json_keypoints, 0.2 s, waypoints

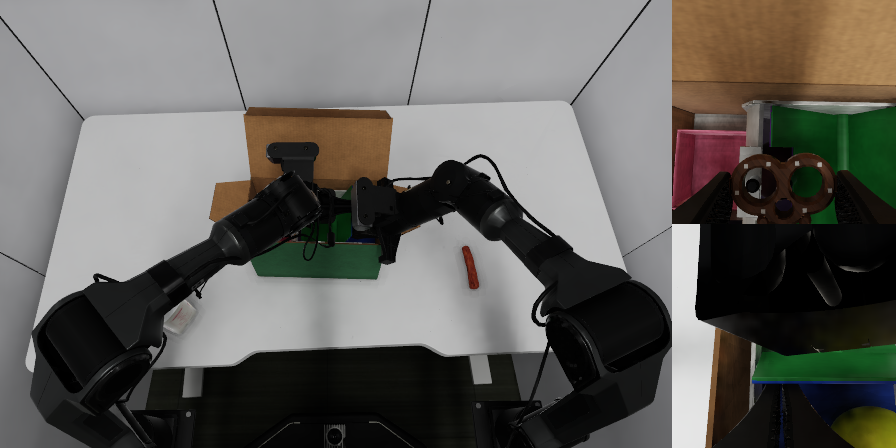R 317 -44 168, 4 60 -80, 100 -3 3, 0. L 355 44 195, 44 -3 -90, -3 -100 1, 52. Camera 1 -1 880, 42 -1 -91, -1 -100 0
{"right": {"points": [312.1, -116.8, 263.6, 307.2, -44.0, 167.8, 327.2, -44.7, 168.3]}, "left": {"points": [301.8, 46.9, 303.0, 353.9, 7.8, 196.0, 355.8, 79.9, 194.9]}}

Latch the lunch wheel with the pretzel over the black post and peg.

{"right": {"points": [311.1, -118.7, 265.0, 309.0, -45.1, 169.8, 328.9, -46.3, 170.5]}, "left": {"points": [302.8, 49.9, 300.8, 351.7, 17.8, 191.4, 354.4, 80.0, 192.1]}}
